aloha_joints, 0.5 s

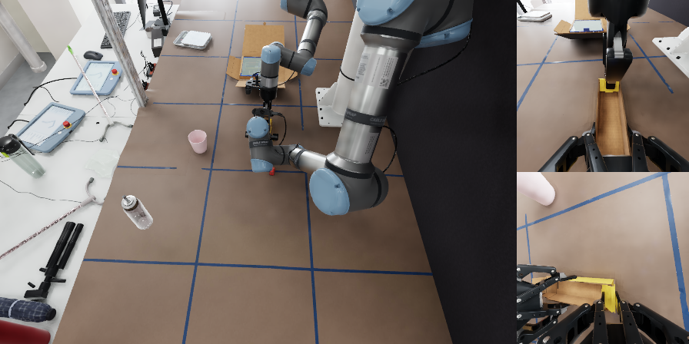R joints 20 -35 72 -69 104 87, 371 125 33, 3 24 -97, -11 -96 -25, 23. L joints -35 -107 -80 -161 -126 12, 385 223 14, -7 -57 -82, -99 11 0, 56. Camera 372 1111 1020, 2 -57 -82, -100 -3 -1
[-0.605, -1.872, -1.396, -2.813, -2.192, 0.217, 0.64, 0.355, -0.618, 1.249, -1.206, 1.818, 1.514, 0.26]

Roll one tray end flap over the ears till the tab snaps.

[-0.605, -1.872, -1.396, -2.813, -2.192, 0.217, 0.64, 0.349, -0.498, 1.157, -1.444, 1.795, 1.466, 0.26]
